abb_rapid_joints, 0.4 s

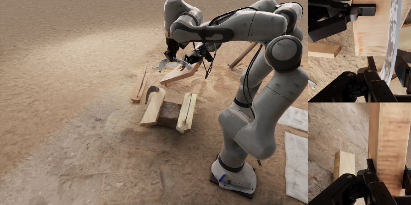R joints -13 -21 -3 -155 76 96 -4, 390 -101 335, 17 96 -23, 65 7 75, 29. L joints 53 -33 -66 -110 -45 99 5, 459 -72 422, 6 -27 -96, 17 95 -25, 30. Camera 110 861 943, 34 -67 -66, -89 -45 -1
T_ROB_R: MoveAbsJ [-12.6,-20.7,-2.9,-155.3,75.6,95.8,-4.1], vmax, fine, tool0;
T_ROB_R: g_MoveTo 29.3;
T_ROB_L: MoveAbsJ [52.7,-32.7,-65.8,-109.6,-44.6,98.9,5.1], vmax, fine, tool0;
T_ROB_L: g_MoveTo 29.8;

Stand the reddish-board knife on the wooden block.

T_ROB_R: MoveAbsJ [-13.1,-21.0,-3.0,-154.5,73.4,94.6,1.2], vmax, fine, tool0;
T_ROB_R: g_MoveTo 0.0;
T_ROB_L: MoveAbsJ [55.0,-30.1,-68.1,-107.6,-43.3,94.9,2.7], vmax, fine, tool0;
T_ROB_L: g_MoveTo 29.6;
